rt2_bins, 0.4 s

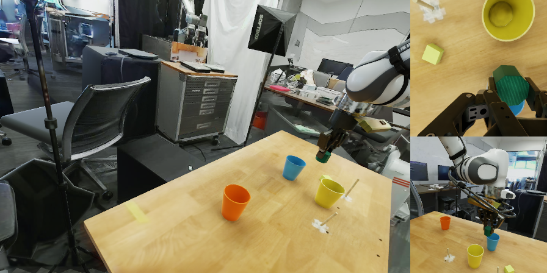R 602 -208 161, 3 1 -100, 12 99 1, 38. Camera 374 538 452, 69 -57 -44, -56 -81 19

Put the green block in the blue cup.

0 154 132 116 128 127 128 255
